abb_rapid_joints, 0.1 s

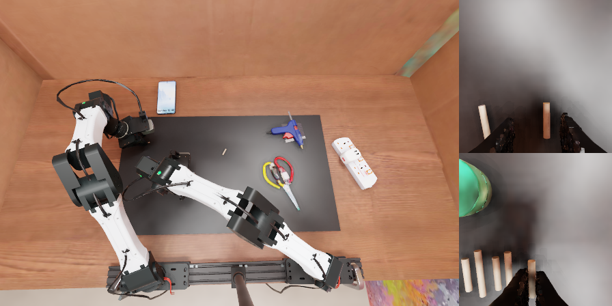R joints 61 147 129 -70 11 61, 287 175 30, 19 -3 -98, -3 -100 3, 4. L joints 19 141 114 -65 22 93, 462 334 29, 11 -37 -92, -96 -26 -1, 30. Camera 80 33 853, 36 -2 -93, -3 -100 1
T_ROB_R: MoveAbsJ [60.7,147.5,128.7,-69.9,10.6,61.5], vmax, fine, tool0;
T_ROB_R: g_MoveTo 3.7;
T_ROB_L: MoveAbsJ [18.7,140.6,114.2,-64.9,22.4,92.9], vmax, fine, tool0;
T_ROB_L: g_MoveTo 29.7;

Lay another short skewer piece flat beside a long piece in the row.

T_ROB_R: MoveAbsJ [61.3,148.1,129.5,-69.6,10.1,61.3], vmax, fine, tool0;
T_ROB_R: g_MoveTo 0.0;
T_ROB_L: MoveAbsJ [19.0,141.1,112.3,-64.2,23.9,93.3], vmax, fine, tool0;
T_ROB_L: g_MoveTo 30.0;
